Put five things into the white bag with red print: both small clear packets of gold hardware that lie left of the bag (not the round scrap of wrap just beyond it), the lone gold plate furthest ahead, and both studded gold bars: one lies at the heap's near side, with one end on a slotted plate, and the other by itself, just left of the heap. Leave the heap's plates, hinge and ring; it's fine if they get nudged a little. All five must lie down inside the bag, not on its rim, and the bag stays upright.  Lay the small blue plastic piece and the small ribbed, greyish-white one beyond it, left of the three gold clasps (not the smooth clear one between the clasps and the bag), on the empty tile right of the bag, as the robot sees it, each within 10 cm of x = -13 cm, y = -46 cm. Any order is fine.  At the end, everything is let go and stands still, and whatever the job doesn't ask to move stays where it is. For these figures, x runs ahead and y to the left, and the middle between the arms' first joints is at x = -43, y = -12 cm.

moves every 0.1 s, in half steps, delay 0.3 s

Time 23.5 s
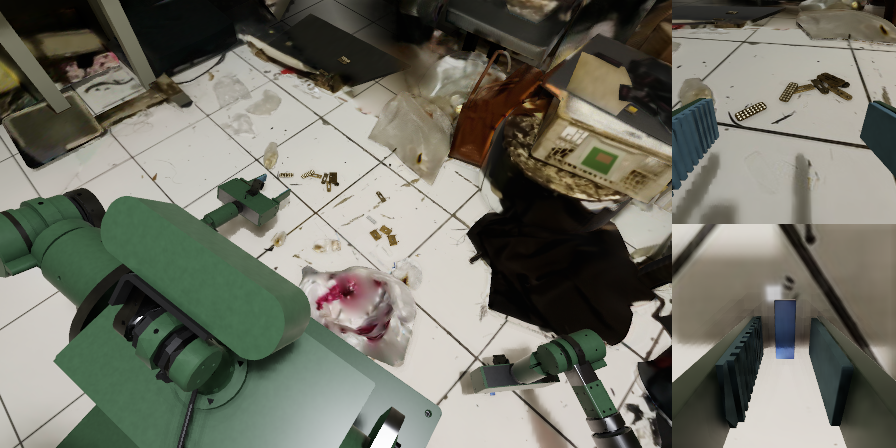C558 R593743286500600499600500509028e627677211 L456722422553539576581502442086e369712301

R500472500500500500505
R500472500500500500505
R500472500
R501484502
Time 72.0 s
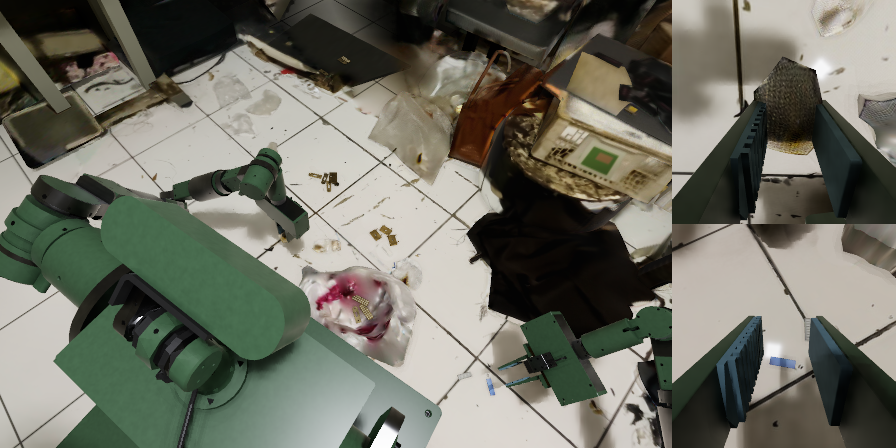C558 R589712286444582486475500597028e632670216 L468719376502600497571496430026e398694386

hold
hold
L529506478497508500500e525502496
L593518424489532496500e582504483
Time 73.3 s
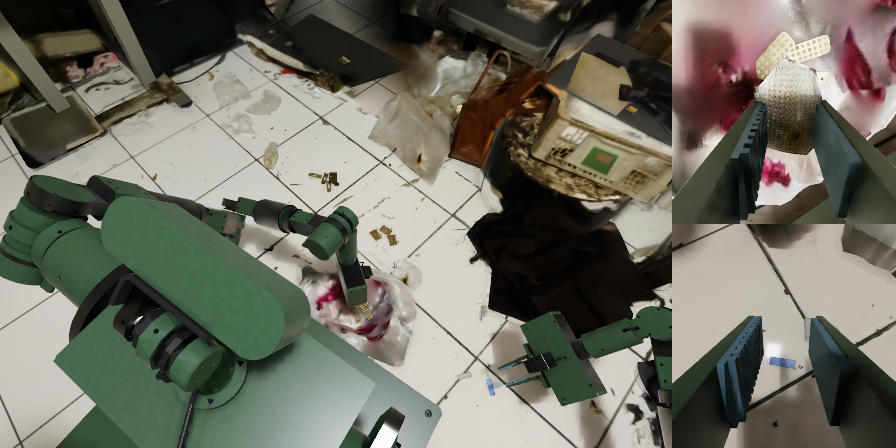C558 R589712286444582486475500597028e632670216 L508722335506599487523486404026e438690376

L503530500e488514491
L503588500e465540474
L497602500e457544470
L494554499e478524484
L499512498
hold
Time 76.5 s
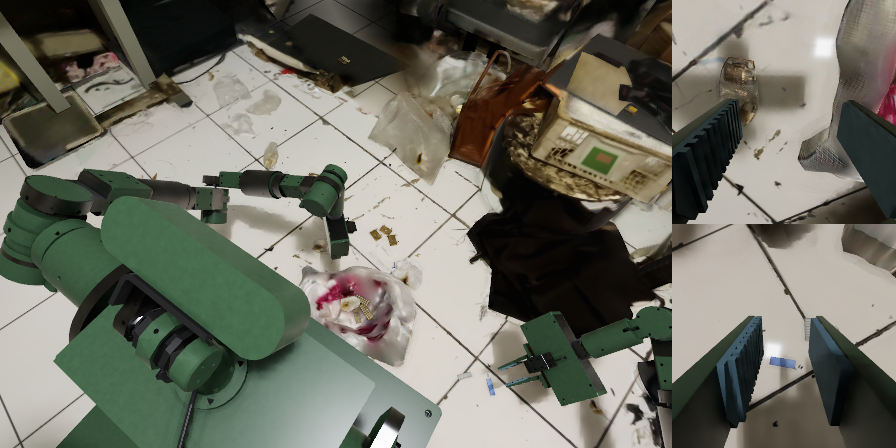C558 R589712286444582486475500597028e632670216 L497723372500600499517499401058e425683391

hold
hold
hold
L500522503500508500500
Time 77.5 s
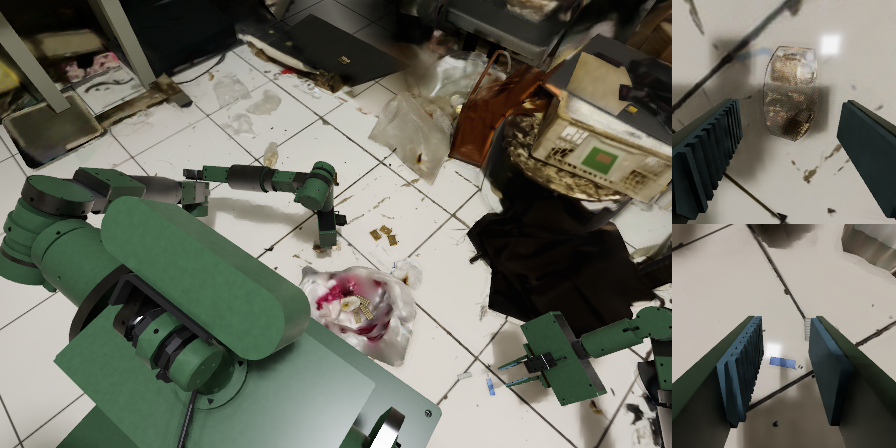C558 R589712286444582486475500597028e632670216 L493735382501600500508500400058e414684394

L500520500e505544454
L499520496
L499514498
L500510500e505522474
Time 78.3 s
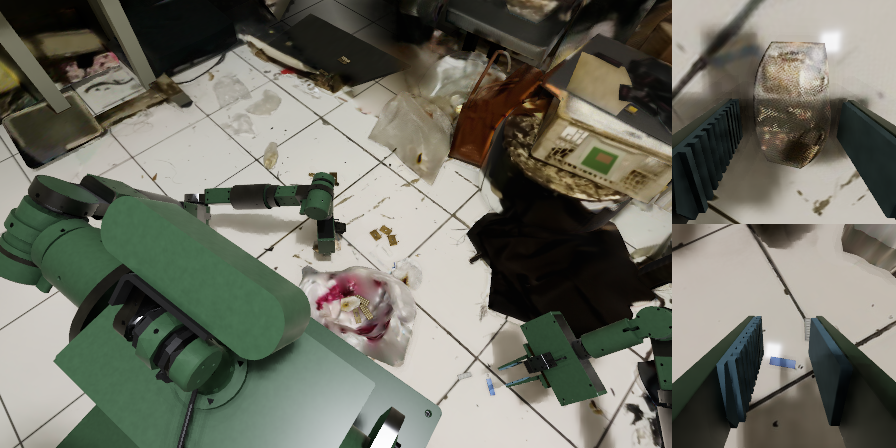C558 R589712286444582486475500597028e632670216 L493742382501600500504500400058e413694383

L500508500e506516475
L500504500500500500470e506516478
L500504497500500500470
L500502500500500500484
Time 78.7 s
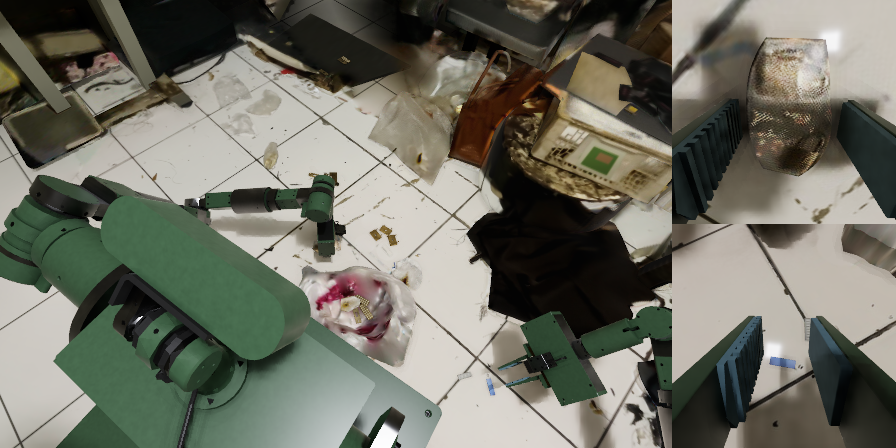C558 R589712286444582486475500597028e632670216 L493744382501600500504500400058e413696381

L500500500500500500494
L500500500500500500495
L500502500498500501495
L500502500500500500505
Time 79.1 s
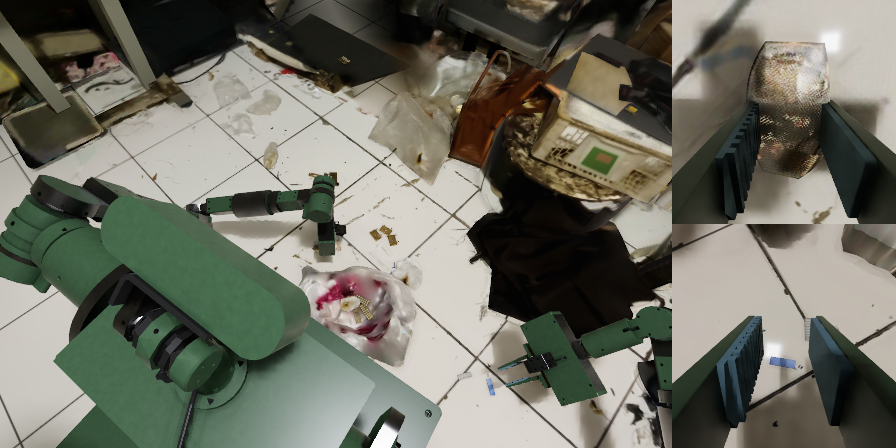C558 R589712286444582486475500597028e632670216 L493744382501600500504500400033e414698378

hold
hold
hold
hold
L500474500
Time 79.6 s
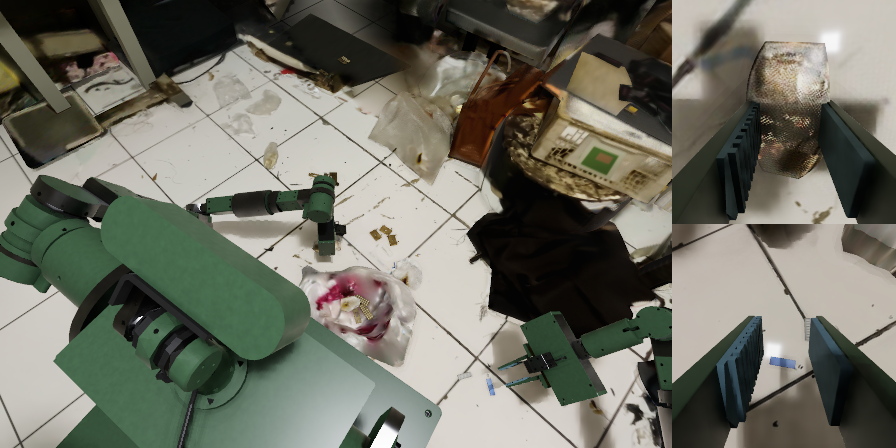C558 R589712286444582486475500597028e632670216 L493744382501600500504500400033e414697379

L500448500
L500418500
L500392500
L517398469495512496500
L530412437490524493500
L520452457492516496500e526474518
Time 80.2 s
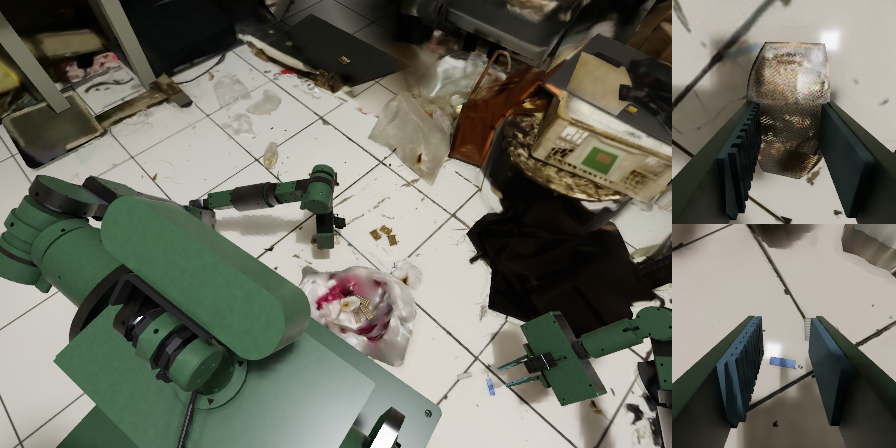C558 R589712286444582486475500597028e632670216 L493732382500600500504500400033e418695381

L507486490e501482522
hold
hold
hold
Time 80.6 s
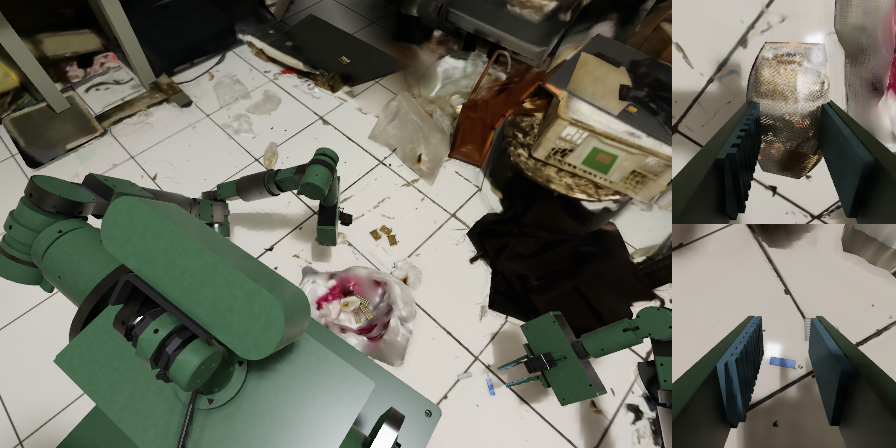C558 R589712286444582486475500597028e632670216 L497717373503600495493495400033e426690383

L513504478499502498500e510502493
L545514418495510496500e538504474
L575522350492516496500e569506452
L581520315491520494500e584502439
L566510326492520493500e575500440
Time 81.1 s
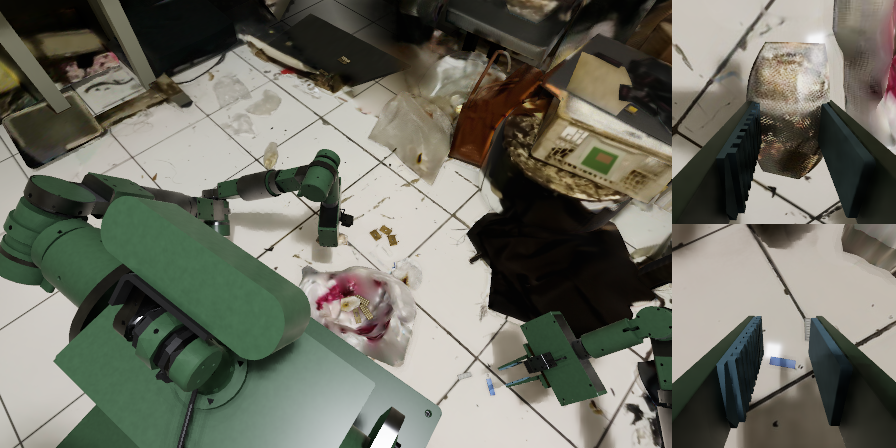C558 R589712286444582486475500597028e632670216 L499718370503600494492495400033e428689382

L540504384495512496500e551498458
L515500454e519498483
L503500490
hold
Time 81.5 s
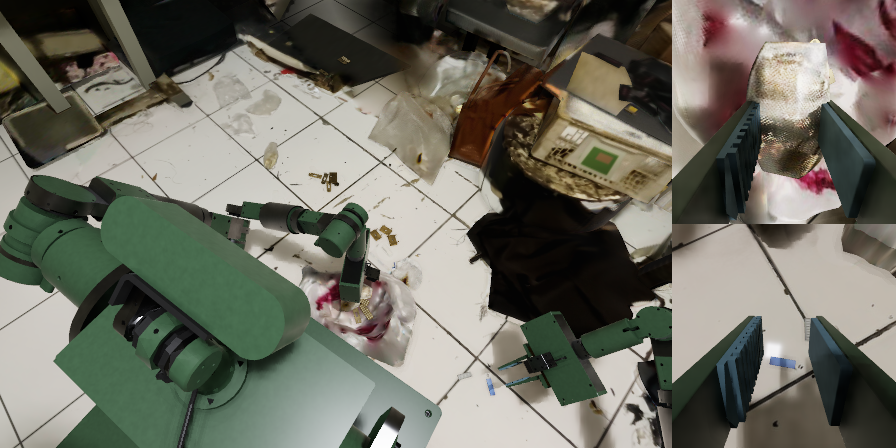C558 R589712286444582486475500597028e632670216 L513722335506599487479489403033e441690372

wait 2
L501528502e488510497
L501580502e466530488
L497592500e462534483
L496550498e478518491
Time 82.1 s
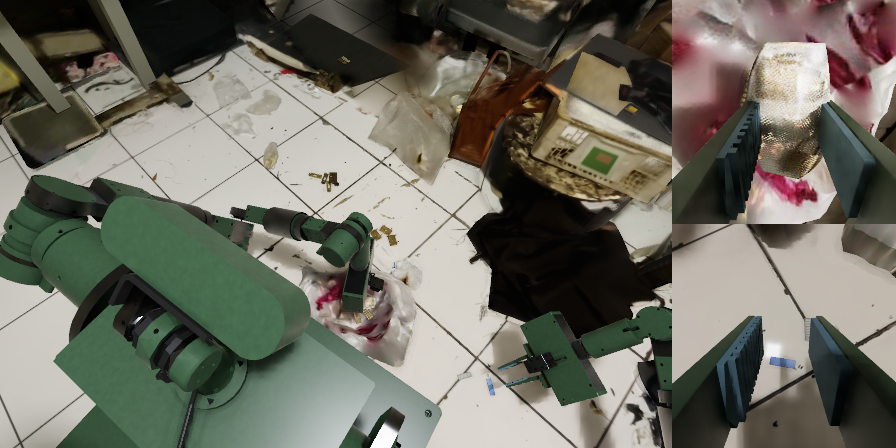C558 R589712286444582486475500597028e632670216 L515723332506599487478488403033e443690370

L498512497
hold
hold
hold
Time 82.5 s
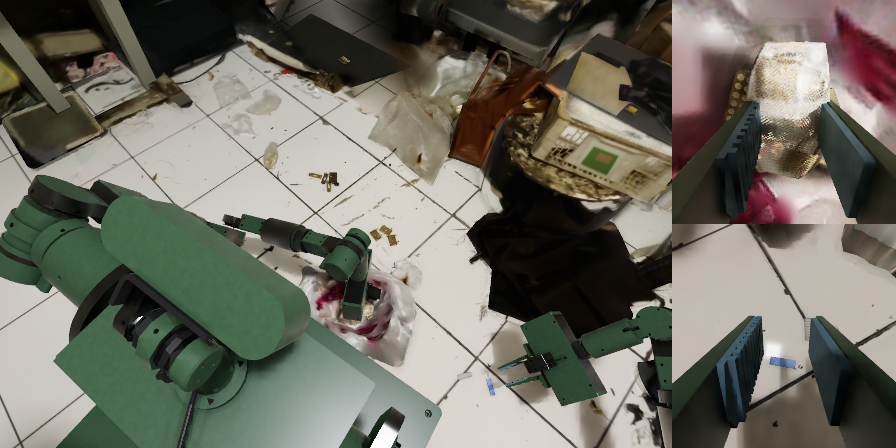C558 R589712286444582486475500597028e632670216 L514736332505599487479488403033e438695368

L500498500500500500524
L500498500500500500524
L500488500500502500512e502512476
L500478500e506510478
L500456497
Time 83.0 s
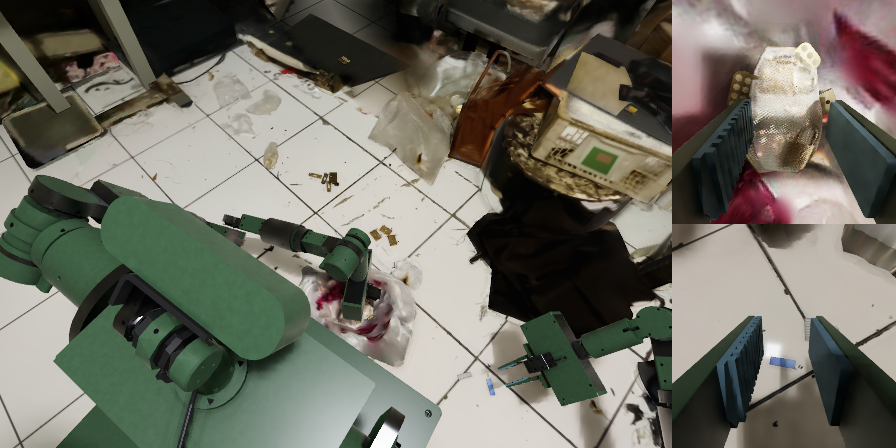C558 R589712286444582486475500597028e632670216 L514736332505599487479488403044e438695368

Re500500500 L500468500e512484516
L503462500
L483432521
L465410537
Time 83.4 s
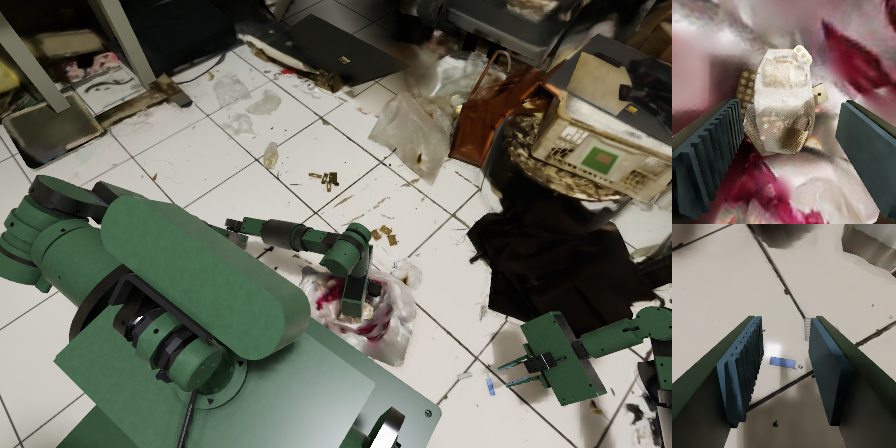C558 R589712286444582486475500597028e632670216 L514730332506599487478489403056e440695366

L453414551e495486526
L446422558e483482538
L467458535
L492488513
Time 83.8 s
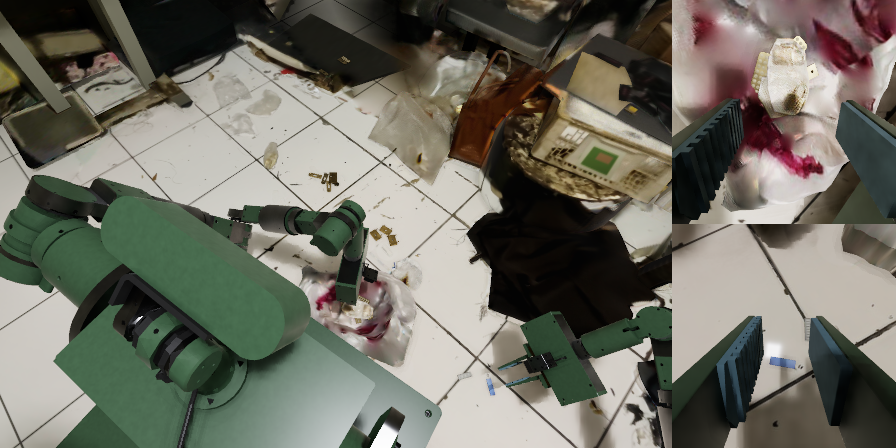C558 R589712286444582486475500597028e632670216 L510715337506599487478489403056e442691371

hold
hold
hold
hold
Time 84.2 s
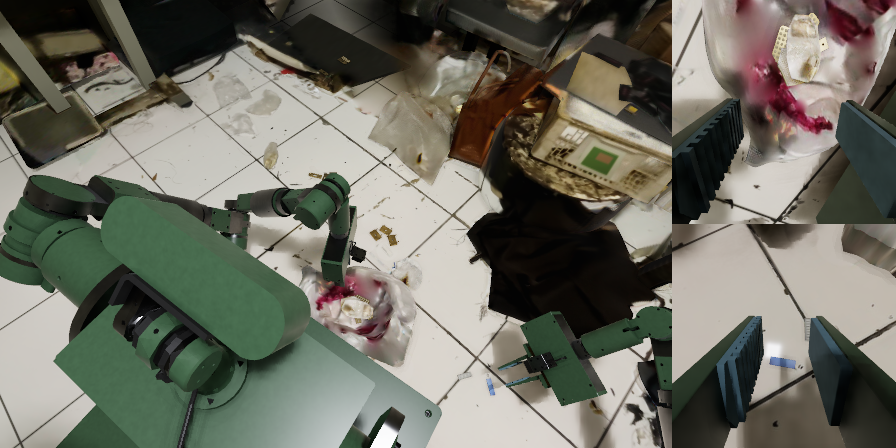C558 R589712286444582486475500597028e632670216 L504707343506599487478489403056e441688375

hold
hold
hold
hold
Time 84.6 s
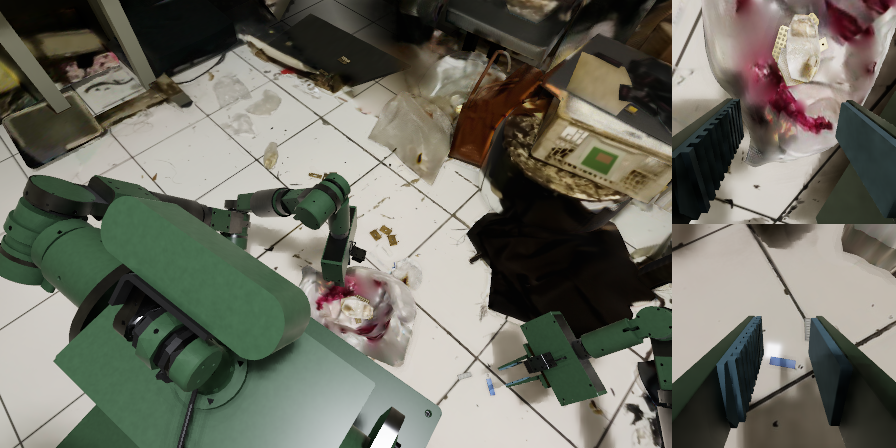C558 R589712286444582486475500597028e632670216 L504707343506599487478489403056e441688375

hold
hold
hold
hold
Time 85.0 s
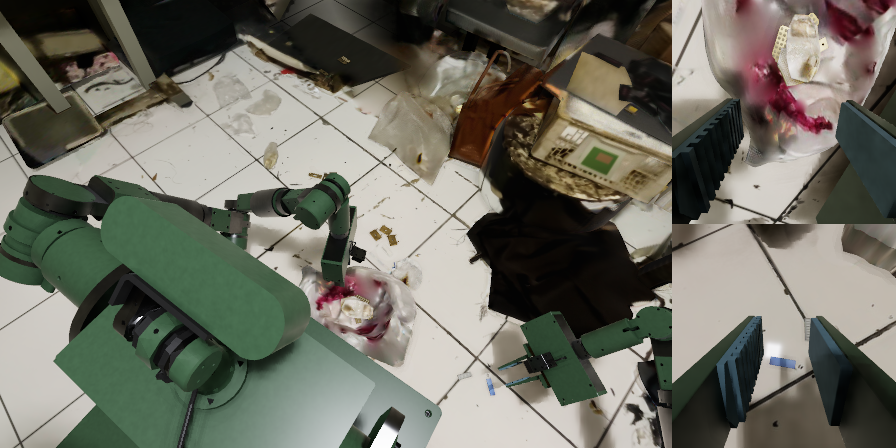C558 R589712286444582486475500597028e632670216 L504707343506599487478489403056e441688375

hold
hold
hold
hold
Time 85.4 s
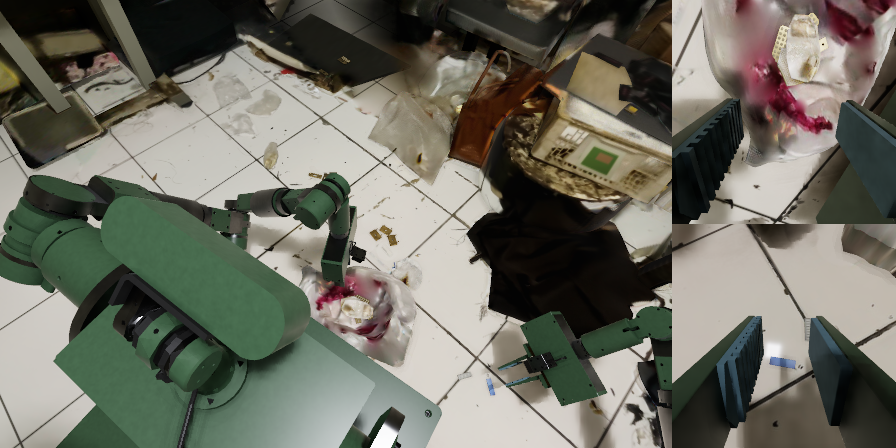C558 R589712286444582486475500597028e632670216 L504707343506599487478489403056e441688375

done
